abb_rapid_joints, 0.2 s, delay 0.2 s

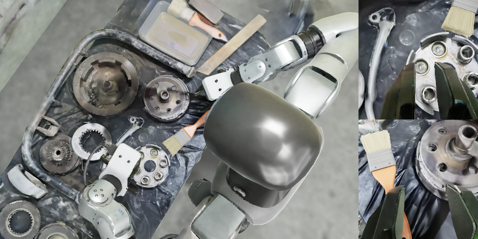R joints -6 -69 24 -58 49 38 0, 163 -58 80, 41 65 -64, 85 -52 1, 33. L joints -13 72 -2 -26 -22 30 -72, 204 147 81, 4 -64 -77, -100 -8 2, 15. Camera 97 116 930, 9 -12 -99, -80 -60 0
T_ROB_R: MoveAbsJ [-6.2,-68.9,24.2,-58.2,49.4,38.2,-0.2], vmax, fine, tool0;
T_ROB_R: g_MoveTo 32.5;
T_ROB_L: MoveAbsJ [-12.9,71.8,-1.9,-25.8,-22.4,30.1,-71.7], vmax, fine, tool0;
T_ROB_L: g_MoveTo 14.6;

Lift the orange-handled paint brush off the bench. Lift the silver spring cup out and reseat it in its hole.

T_ROB_R: MoveAbsJ [-10.6,-69.7,31.5,-57.4,46.7,36.8,0.7], vmax, fine, tool0;
T_ROB_R: g_MoveTo 32.1;
T_ROB_L: MoveAbsJ [-23.2,73.2,-13.6,-28.1,-16.4,33.9,-72.7], vmax, fine, tool0;
T_ROB_L: g_MoveTo 9.2;
